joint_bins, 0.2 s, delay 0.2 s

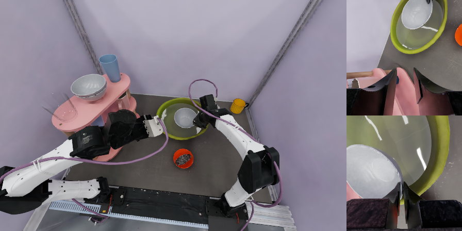R joints 22 96 83 -41 6 52, 392 -136 164, 55 13 -82, -41 -82 -40, 5. L joints -56 63 75 -41 -18 34, 240 86 334, 72 -52 -45, -68 -42 -61, 29. Camera -87 -35 827, 62 4 -79, 9 -100 2

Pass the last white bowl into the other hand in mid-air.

128 116 119 130 119 113 0 124 132 119 140 139 136 87
